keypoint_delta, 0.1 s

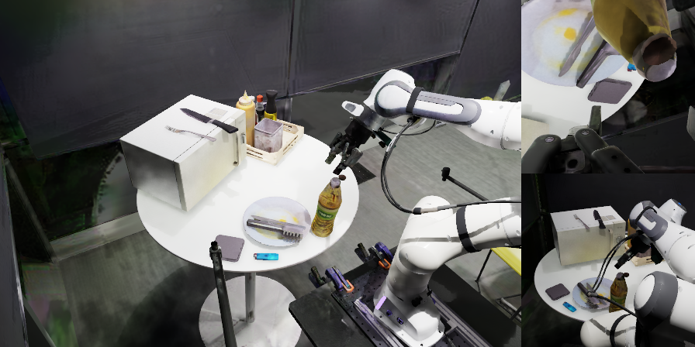R 232 745 960, -52 82 -25, 21 -15 -96, 69. Camera 1031, 0 63 78, 100 0 0

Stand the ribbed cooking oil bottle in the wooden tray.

R528501498488491497497502507
